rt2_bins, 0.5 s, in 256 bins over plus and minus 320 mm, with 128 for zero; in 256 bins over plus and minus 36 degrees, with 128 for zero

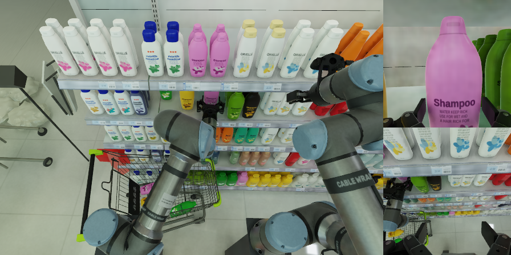R 376 -369 422, 49 -1 -87, -3 -100 0, 88. L 693 -85 84, 100 -8 0, -8 -100 0, 87. Camera -124 -7 1001, 55 2 -83, 3 -100 -1

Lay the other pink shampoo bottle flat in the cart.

0 128 128 128 128 128 128 0 128 128 129 128 128 128 148
